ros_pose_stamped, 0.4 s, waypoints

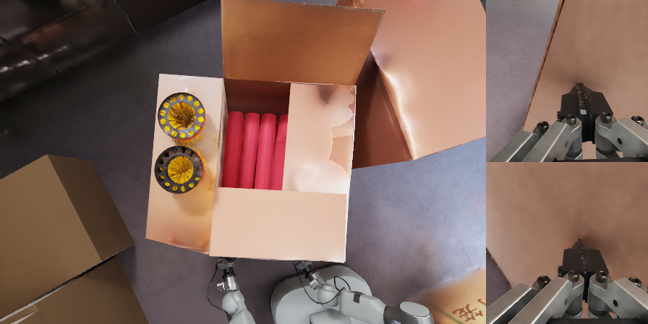R 369 107 375, 83 29 -47, 46 -84 30, 0. L 469 428 389, 89 -6 -46, 14 -91 38, 0. Camera 723 268 1794, 8 -2 -100, -24 -97 0
right_pose: {position: {x: 0.3694, y: 0.1071, z: 0.3754}, orientation: {x: 0.808, y: 0.286, z: 0.515, w: 0.001}}
right_gripper: {position: 0.0000}
left_pose: {position: {x: 0.4691, y: 0.4277, z: 0.3893}, orientation: {x: 0.839, y: 0.161, z: 0.503, w: 0.130}}
left_gripper: {position: 0.0000}

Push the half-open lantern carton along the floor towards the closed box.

right_pose: {position: {x: 0.3654, y: 0.1119, z: 0.3740}, orientation: {x: 0.809, y: 0.288, z: 0.513, w: 0.000}}
left_pose: {position: {x: 0.4666, y: 0.4270, z: 0.3815}, orientation: {x: 0.843, y: 0.159, z: 0.497, w: 0.132}}
